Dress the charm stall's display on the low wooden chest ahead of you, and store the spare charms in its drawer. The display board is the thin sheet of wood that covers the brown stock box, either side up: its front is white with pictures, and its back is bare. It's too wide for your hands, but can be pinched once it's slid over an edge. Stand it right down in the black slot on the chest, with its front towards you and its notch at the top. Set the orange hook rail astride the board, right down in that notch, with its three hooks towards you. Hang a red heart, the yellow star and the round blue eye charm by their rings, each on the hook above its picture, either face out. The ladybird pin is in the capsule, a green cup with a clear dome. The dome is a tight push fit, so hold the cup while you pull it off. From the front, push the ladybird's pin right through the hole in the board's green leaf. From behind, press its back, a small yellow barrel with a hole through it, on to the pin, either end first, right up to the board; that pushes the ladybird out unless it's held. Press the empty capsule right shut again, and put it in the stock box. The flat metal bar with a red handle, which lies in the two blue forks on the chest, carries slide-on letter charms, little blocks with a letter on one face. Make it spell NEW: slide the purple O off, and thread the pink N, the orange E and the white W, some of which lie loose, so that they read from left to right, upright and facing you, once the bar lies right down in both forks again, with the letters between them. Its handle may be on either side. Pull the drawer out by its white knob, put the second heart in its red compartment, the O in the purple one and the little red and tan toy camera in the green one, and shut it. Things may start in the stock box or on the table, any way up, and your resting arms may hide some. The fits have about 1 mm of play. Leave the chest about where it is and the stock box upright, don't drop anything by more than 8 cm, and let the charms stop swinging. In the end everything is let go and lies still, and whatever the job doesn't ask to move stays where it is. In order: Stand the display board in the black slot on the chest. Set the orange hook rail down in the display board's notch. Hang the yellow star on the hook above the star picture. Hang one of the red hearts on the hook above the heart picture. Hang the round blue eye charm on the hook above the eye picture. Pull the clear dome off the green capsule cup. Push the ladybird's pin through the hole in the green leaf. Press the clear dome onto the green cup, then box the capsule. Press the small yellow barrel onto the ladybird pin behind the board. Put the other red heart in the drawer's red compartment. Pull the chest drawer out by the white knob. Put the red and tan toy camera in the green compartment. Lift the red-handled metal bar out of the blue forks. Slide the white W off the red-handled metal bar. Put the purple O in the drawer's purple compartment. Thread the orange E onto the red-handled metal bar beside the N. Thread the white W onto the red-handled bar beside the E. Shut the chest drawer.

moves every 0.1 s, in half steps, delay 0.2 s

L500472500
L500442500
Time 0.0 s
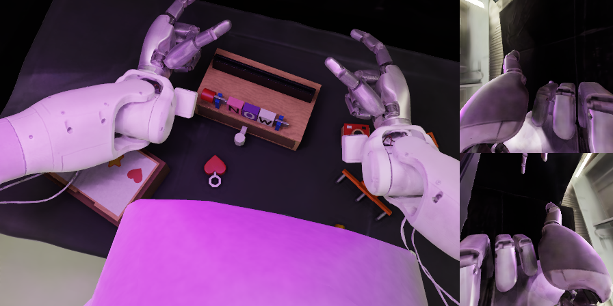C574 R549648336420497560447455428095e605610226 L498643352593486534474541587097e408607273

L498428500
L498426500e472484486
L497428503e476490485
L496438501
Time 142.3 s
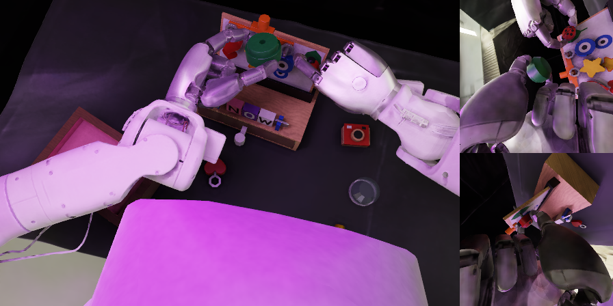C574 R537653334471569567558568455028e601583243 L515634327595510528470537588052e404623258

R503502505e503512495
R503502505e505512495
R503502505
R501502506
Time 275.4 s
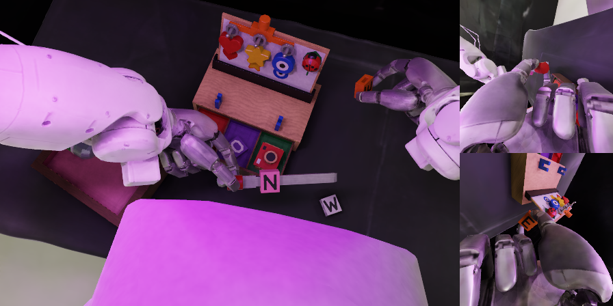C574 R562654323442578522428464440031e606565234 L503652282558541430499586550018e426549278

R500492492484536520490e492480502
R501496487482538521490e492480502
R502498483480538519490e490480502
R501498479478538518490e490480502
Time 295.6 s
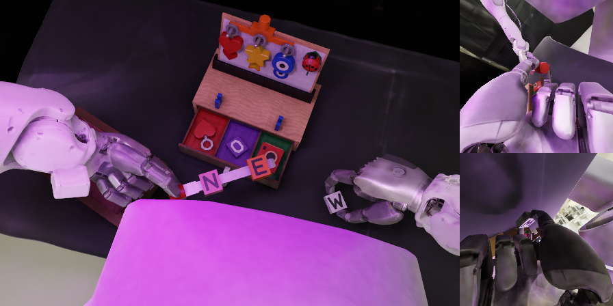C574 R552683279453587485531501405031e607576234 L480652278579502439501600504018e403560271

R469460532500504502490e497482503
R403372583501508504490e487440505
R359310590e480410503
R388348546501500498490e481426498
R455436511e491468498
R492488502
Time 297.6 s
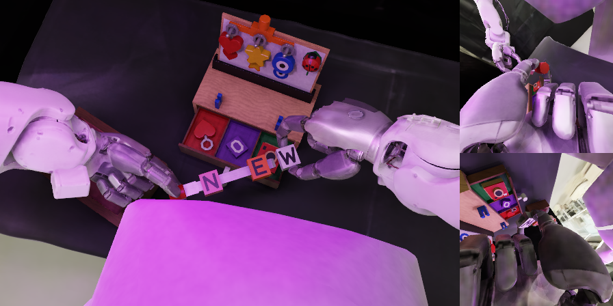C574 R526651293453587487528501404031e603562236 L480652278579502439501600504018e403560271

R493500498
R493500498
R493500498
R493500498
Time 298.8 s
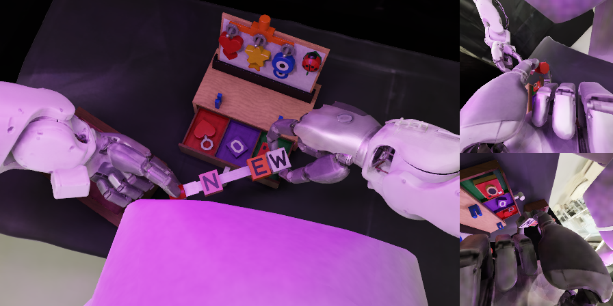C574 R522651291453587487528501404031e602562237 L480652278579502439501600504018e403560271

hold
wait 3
R489500497
R480500495
R480500493
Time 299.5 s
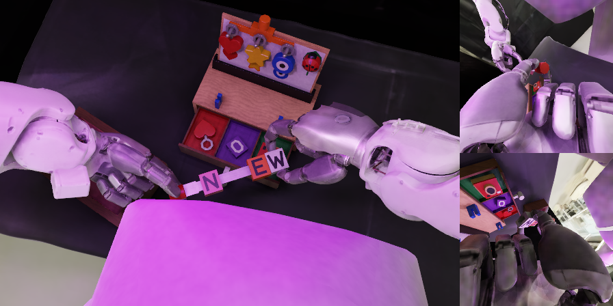C574 R521651291452587487528501404031e602562238 L480652278579502439501600504018e403560271

R482500494
R482500494
R485500496
R489500497
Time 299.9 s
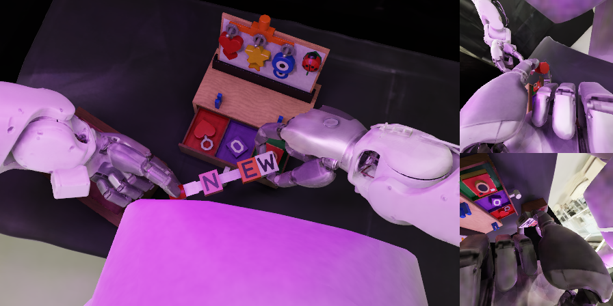C574 R517652290452587487528501404031e600562239 L480652278579502439501600504018e403560271

R491500496
R489500497
R489500497
R491500496
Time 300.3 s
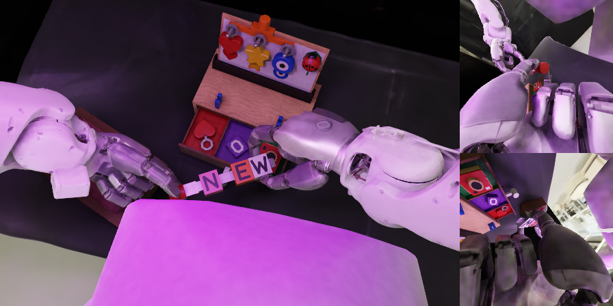C574 R514652289452587487528501404031e599562240 L480652278579502439501600504018e403560271

R491500496
R491500498
R493500498
R493500498
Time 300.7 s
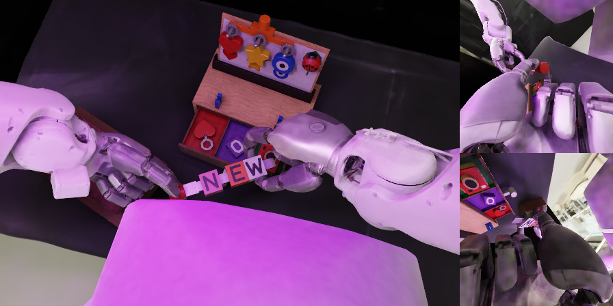C574 R513652288452587487528501404031e599562241 L480652278579502439501600504018e403560271

R493500498
R493500498
R493500498
R495500497
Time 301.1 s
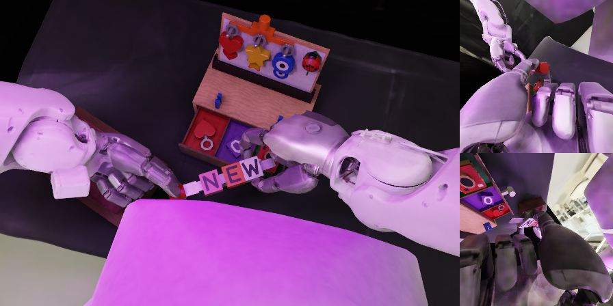C574 R511652288452587487528501404031e598562242 L480652278579502439501600504018e403560271

R495500497
R494500499
R493500498
R493500498
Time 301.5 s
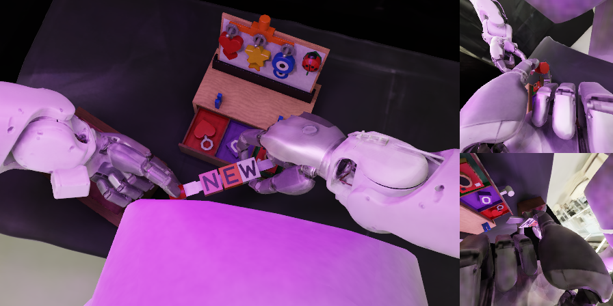C574 R510652288452587487528501404031e598562242 L480652278579502439501600504018e403560271

R496500499
hold
hold
hold
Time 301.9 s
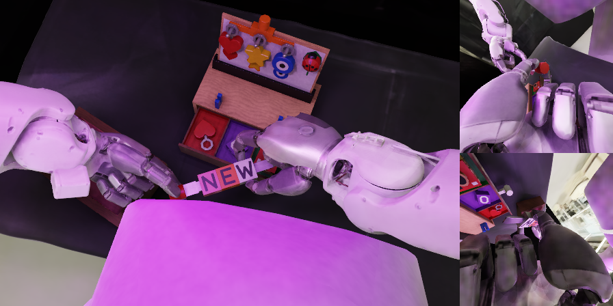C574 R509652287452587487528501404031e597562243 L480652278579502439501600504018e403560271

hold
R500500500500498500517
R500500500500498500517
R500500500500500500516
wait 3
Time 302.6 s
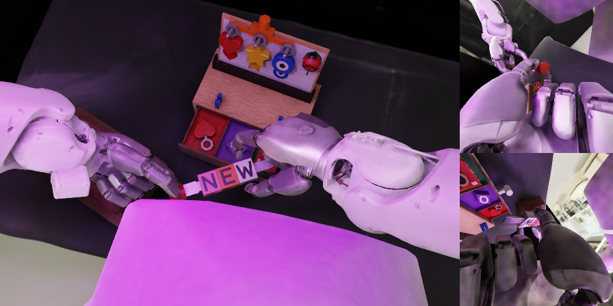C574 R509652287452587487528501404043e597561242 L480652278579502439501600504018e403560271

hold
R520464507
R539430515
R551422531
R555426540
R554428543
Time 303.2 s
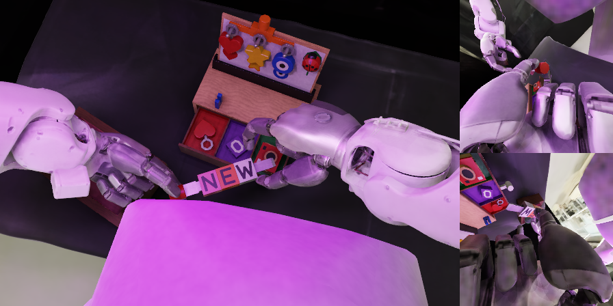C574 R516640291453587487529501404044e601556236 L480652278579502439501600504018e403560271

R550430543
R528460524
R505492505
hold
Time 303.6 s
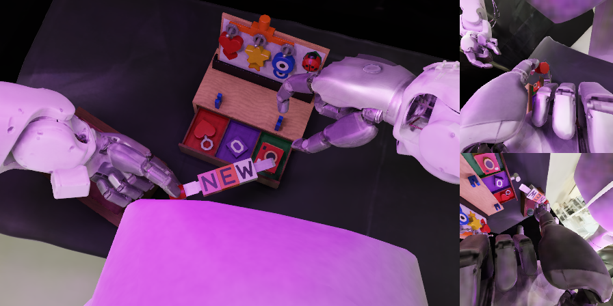C574 R525627299452587487528501404044e604552229 L480652278579502439501600504018e403560271

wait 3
L502506508506500501490e500502502
L500518527521500503490e505502505
L498530552539502507490e513500509
L502534574557508507490e518500514
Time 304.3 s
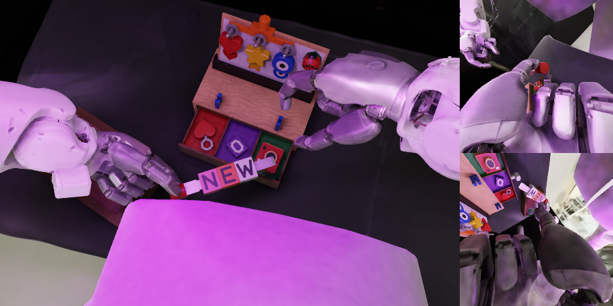C574 R525628299453587487528501404044e604552229 L480653280579505439501600509018e403560272

L509530586570512501490e520502516
L516516593578518498490e523504517
L524500589581526495490e525502517
L531486577580532491490e525504517
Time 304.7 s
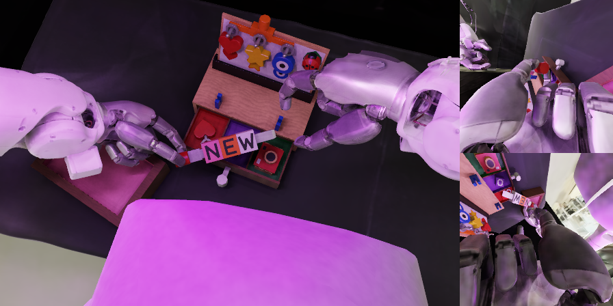C574 R525628299452587487528501404044e604552229 L482660299573539445502580560018e408560275

L537478557573534486490e522504515
L534476537561532487490e520504514
L528480522545528489490e516504508
L517486510525518494490e510502506
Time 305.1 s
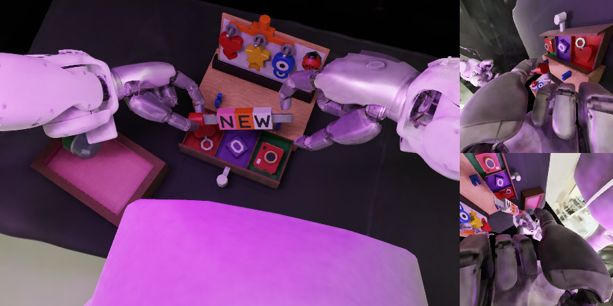C574 R525628299452587487528501404044e604552229 L488657312566560455523541588018e412561277

L507496502510506498490e502500501
hold
hold
hold
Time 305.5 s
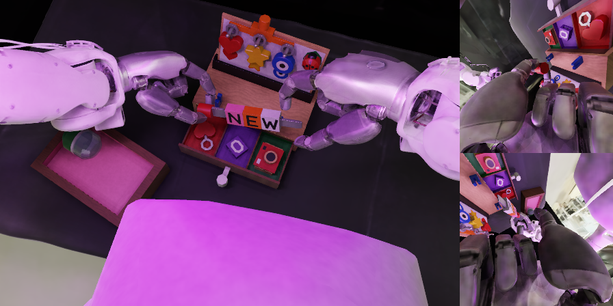C574 R525628299452587487528501404044e604552229 L491655314564564458534525591018e414562279

hold
L497516521514502505490e508508506
L494550567541510517490e528530522
L498566591559516521490e543548531
L504550569546514513490e534542523
L504522526520506505490e515518509
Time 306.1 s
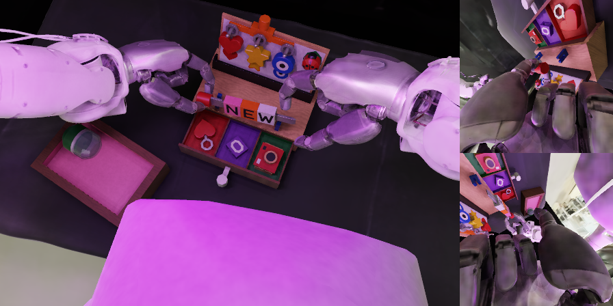C574 R525628299452587487528501404044e604552229 L490663327555580474539503592018e418566281

L503504503
hold
hold
hold
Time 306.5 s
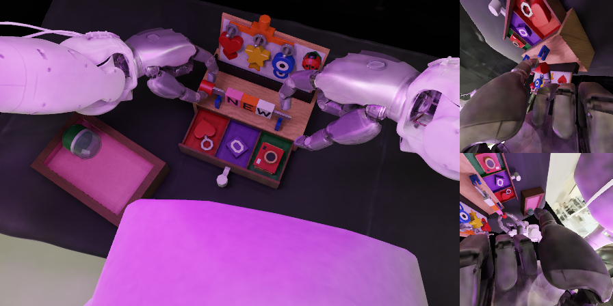C574 R525628299452587487528501404044e604552229 L491666330552583480541496591018e421569283

L500504500
L500506500
L498506500500500498490
L500506500e485516497
L500506500e483518496
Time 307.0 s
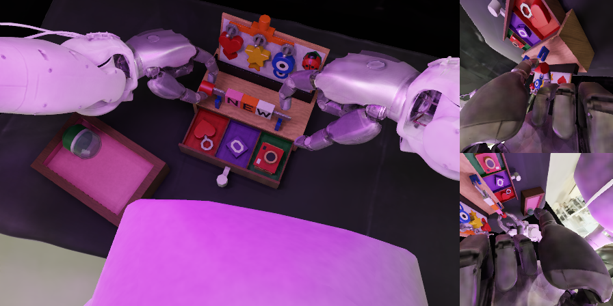C574 R525628299452587487528501404044e604552229 L491667330553583480541496591018e421570283

L496508501
L498508500
L500506498498500499490
L500506500
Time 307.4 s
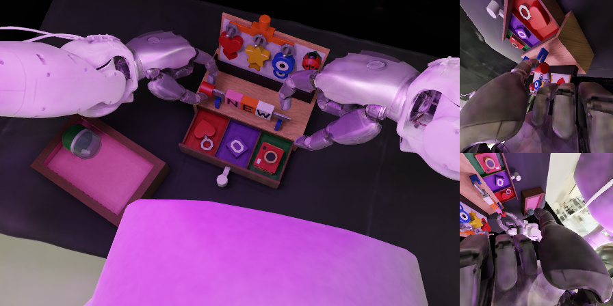C574 R525628299452587487528501404044e604552229 L491668330553582480541496591018e419573283

L498506500e487516497
L500506500e485516496
L498508500
L498506500
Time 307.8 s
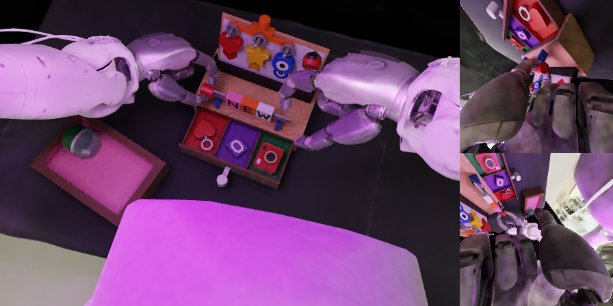C574 R525628299452587487528501404044e604552229 L491669330554582479541496591018e418575283

L498506500
L500506500
L502506500
L502506500e491516496
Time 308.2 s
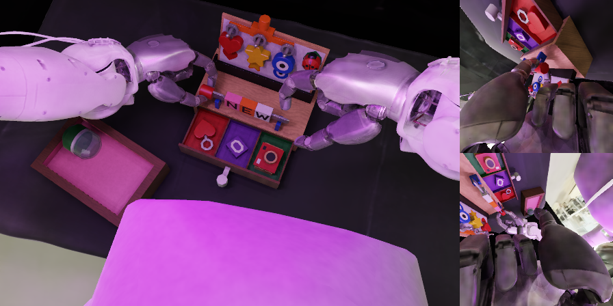C574 R525628299452587487528501404044e604552229 L490671330554582479541497591018e417577283

L500508500e488518495
L496508501
L498506500
L500508500
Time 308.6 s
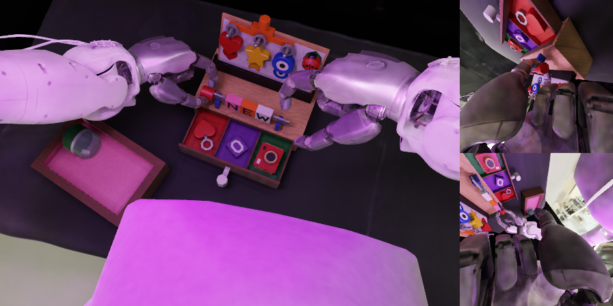C574 R525628299452587487528501404044e604552229 L491672330554582479541496591018e416579283

L500508500
L500506500
L500506500
L500504500e491514496
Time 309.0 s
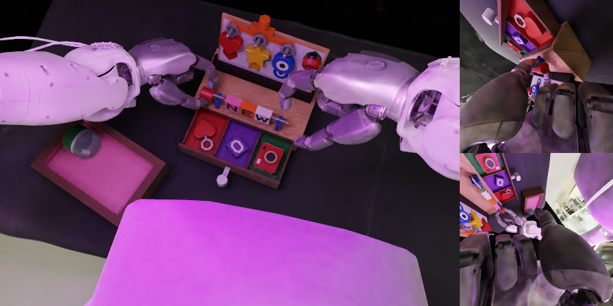C574 R525628299452587487528501404044e604552229 L491673330553582479541497591018e416580283

Le491512496
hold
hold
hold
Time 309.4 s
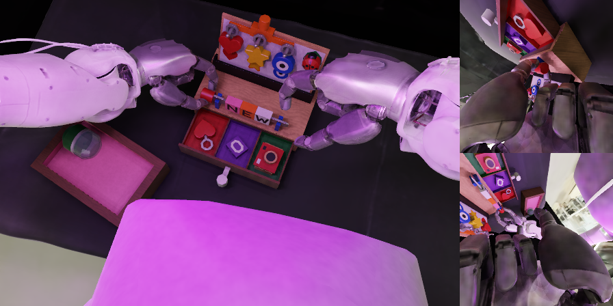C574 R525628299452587487528501404044e604552229 L491674330554582479541496591018e415581282

L500500500500500500521
L500500500500500500521
L500500500500500500517
hold
hold
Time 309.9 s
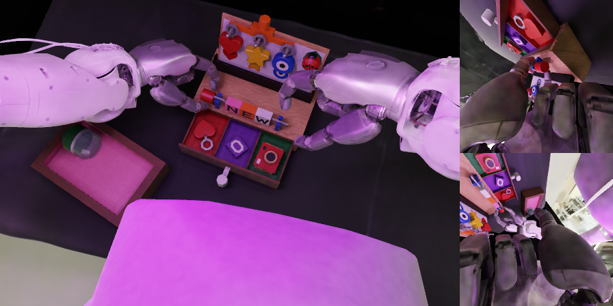C574 R525628299452587487528501404044e604552229 L491674330554582479541496591033e415581282

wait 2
L483474506
L466448512
L458436498
L457434477
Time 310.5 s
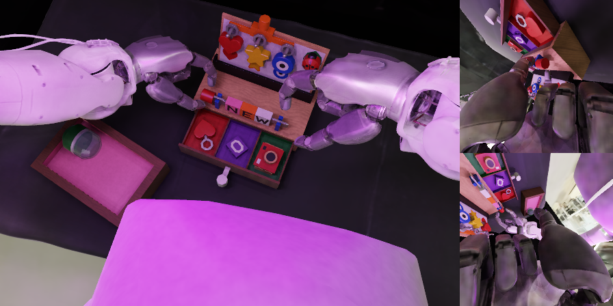C574 R525628299452587487528501404044e604552229 L487668331554582479541497591035e411578280

L458432473
L458432471
L460438471e436480441
L462440472e439488437
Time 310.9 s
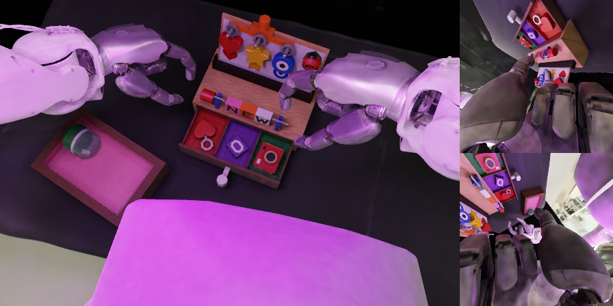C574 R525628299452587487528501404044e604552229 L478654325553582479541497591035e400569271

L478466487
L496490499
hold
hold
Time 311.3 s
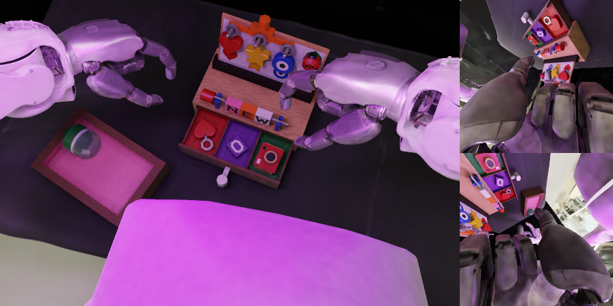C574 R525628299452587487528501404044e604552229 L474647322554582479541496591035e392567264

L502506493500504502500e502500501
L511522477498510511500e506500509
L522540454497518523500e514500515
L526556436498524535500e520500522
L524564428502530543500e527500526
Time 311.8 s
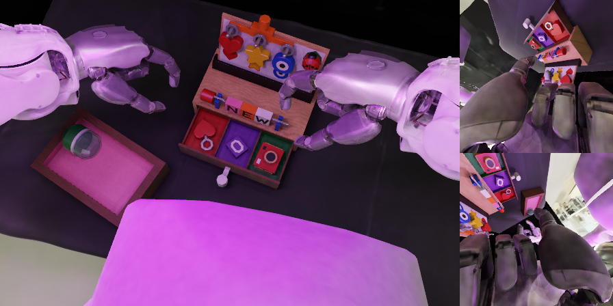C574 R525628299452587487528501404044e604552229 L476651316544586475548501588035e394567266

L518566423510536549500e532502529
L515562426521540551500e535506533
L516552438528542547500e539508534
L520538454537544542500e541512533
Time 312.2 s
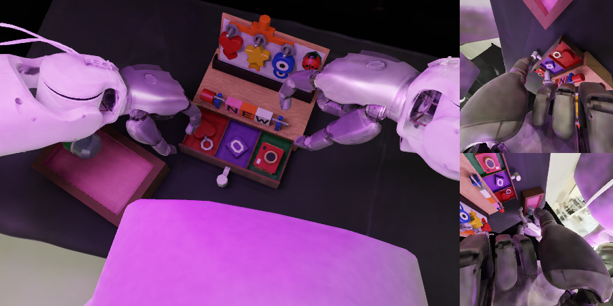C574 R525628299452587487528501404044e604552229 L479664303509596474564514576035e399567270

L527522469545544534500e541514531
L538506478547540524500e542514529
L548490486546536513500e539514525
L553478489545532506500e534516521
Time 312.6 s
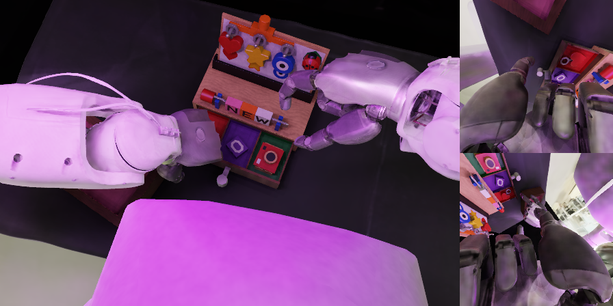C574 R525628299452587487528501404044e604552229 L484670294477597507581515557035e407570277

L552474487539526501500e529514516
L543476490530518497500e521510511
L525484494516512496500e512506505
L510494498506504499500e502502501
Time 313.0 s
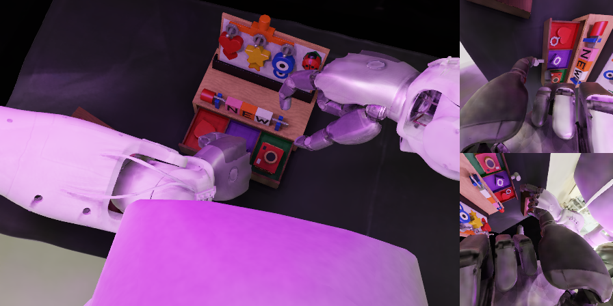C574 R525628299452587487528501404044e604552229 L495666292478588542591503542035e414572281

hold
hold
hold
hold
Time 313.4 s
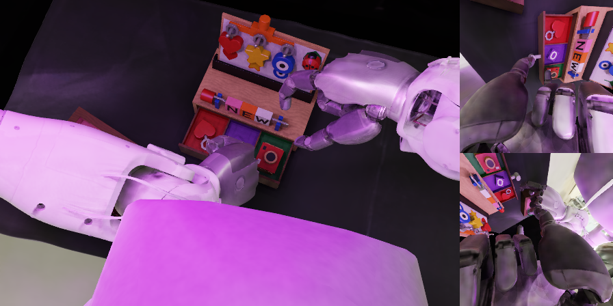C574 R525628299452587487528501404044e604552229 L497664292481586547592499539035e416574282

L500512498
L500524498
L500528500
L500528500e496530501
L500524500e493532498
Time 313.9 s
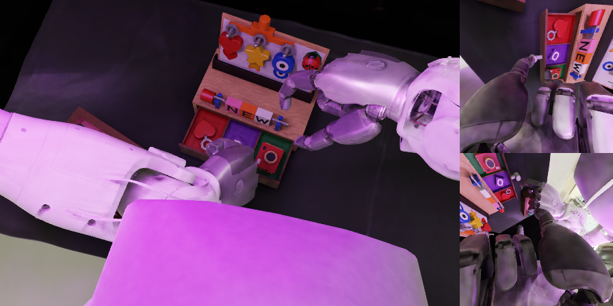C574 R525628299452587487528501404044e604552229 L497668291481586547592500539035e416576282

L498524500
L500524500
L501522498
L500520500
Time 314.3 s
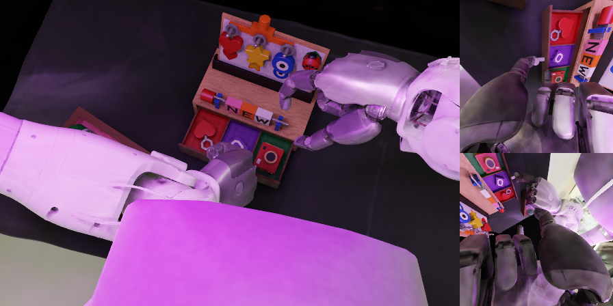C574 R525628299452587487528501404044e604552229 L497673292481586547592500539035e417581283

L500518500
L500518500e498520499
L502514500e495518497
L500512500
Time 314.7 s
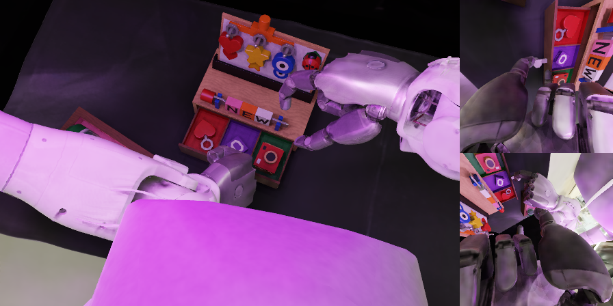C574 R525628299452587487528501404044e604552229 L497677291481586547592499538035e418583283

L500510500
L500510500
L500510500
L500510500
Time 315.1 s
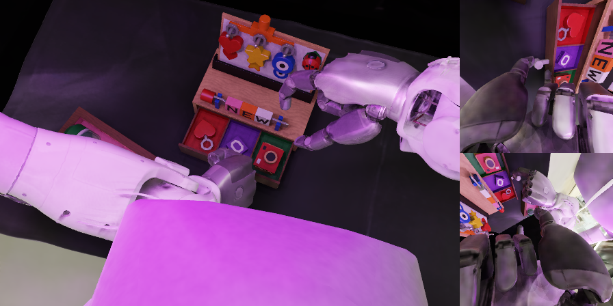C574 R525628299452587487528501404044e604552229 L497680291481586547592500539035e418586283

L500510500
L500508500
L500506500
L500506502
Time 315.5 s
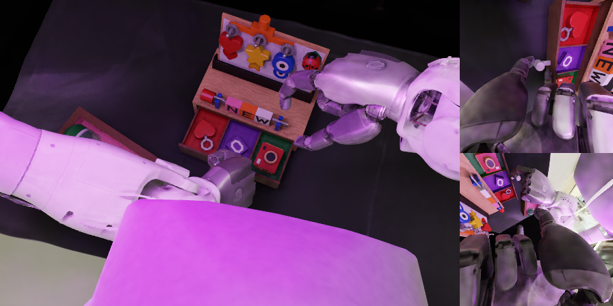C574 R525628299452587487528501404044e604552229 L497682291481586547592500539035e418587283

L502506501
L502506500
L500506500
L500506500
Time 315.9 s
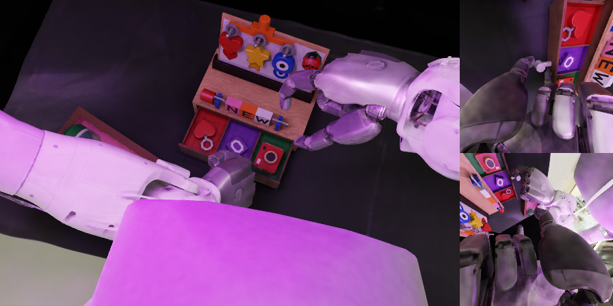C574 R525628299452587487528501404044e604552229 L497683291481586547592500539035e419588283

L500506500
L500506500
L500506500
L500506500
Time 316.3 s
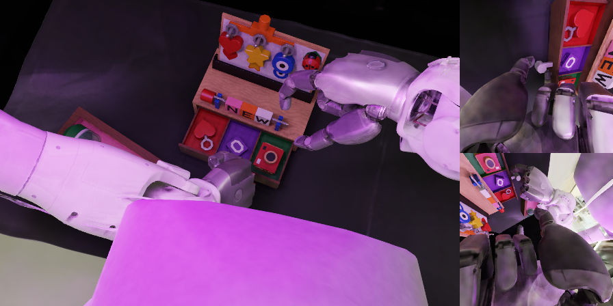C574 R525628299452587487528501404044e604552229 L497684291481586547592500539035e419589283

L500504500
hold
hold
hold
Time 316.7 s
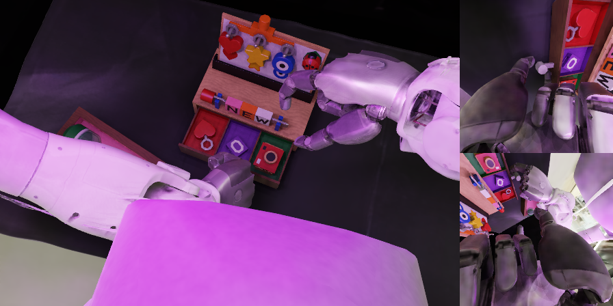C574 R525628299452587487528501404044e604552229 L497685291481586547592500539035e420589284

L502500501498502500464
L502500500498502500464
L500500500500500500486
L500500500500500500486
L500500500500500500486
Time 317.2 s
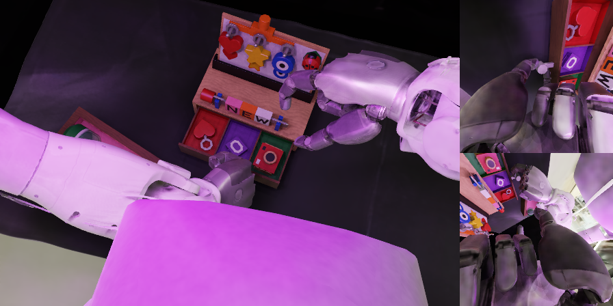C574 R525628299452587487528501404044e604552229 L497685291481586547592500538018e420589284

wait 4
L505500511
L510500522
L511500526
L506500517
